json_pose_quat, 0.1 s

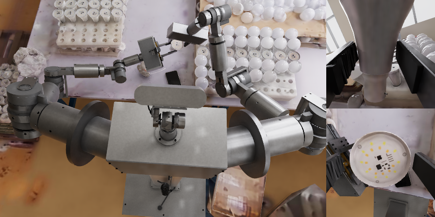R 503 -18 295, 26 31 -92, 4 -95 -31, 78. L 513 3 239, 31 -93 17, -88 -35 -31, 41. Camera -249 4 1370, 35 2 -94, 6 -100 0
{"right": {"position": [0.503, -0.018, 0.295], "rotation": [0.158, -0.979, 0.001, -0.131], "gripper": 0.078}, "left": {"position": [0.513, 0.003, 0.239], "rotation": [0.342, 0.459, -0.455, 0.682], "gripper": 0.041}}

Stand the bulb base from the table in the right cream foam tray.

{"right": {"position": [0.505, -0.015, 0.284], "rotation": [0.158, -0.979, 0.000, -0.130]}, "left": {"position": [0.513, 0.002, 0.239], "rotation": [0.342, 0.458, -0.455, 0.682], "gripper": 0.000}}
